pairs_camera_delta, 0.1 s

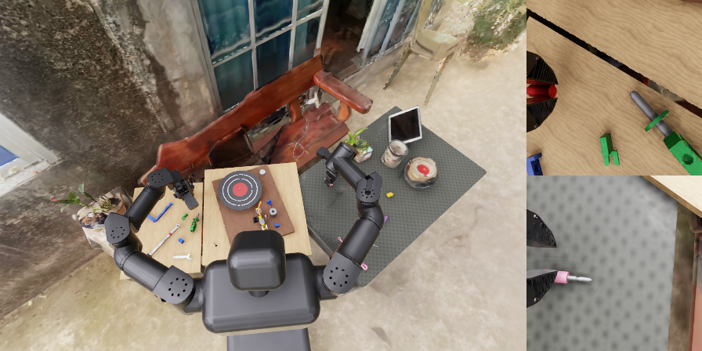R 351 37 1406, -5 51 86, 73 -56 38, 23. L -386 112 1368, -5 37 93, -82 52 -26, 14. Camera 1300, -2 -49 -87

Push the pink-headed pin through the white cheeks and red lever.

R: position x=+23 y=-10 z=-6 rotation rx=+1.0 ry=+4.8 rz=-0.9 grip=+1 | L: position x=+0 y=+0 z=+0 rotation rx=+0.1 ry=+0.0 rz=-0.1 grip=-14
